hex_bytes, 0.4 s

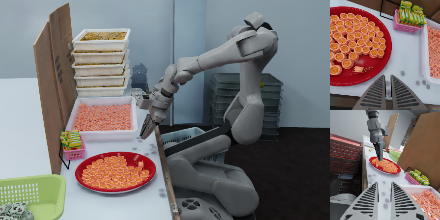R -56 673 1915, -31 31 -90, -92 -34 20, 34. L -99 711 1611, -43 89 17, -28 -31 91, 14. Camera 833, 0 34 94, 100 0 0

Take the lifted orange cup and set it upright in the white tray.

800800800800800800B498DC495918A637FFA13B8C
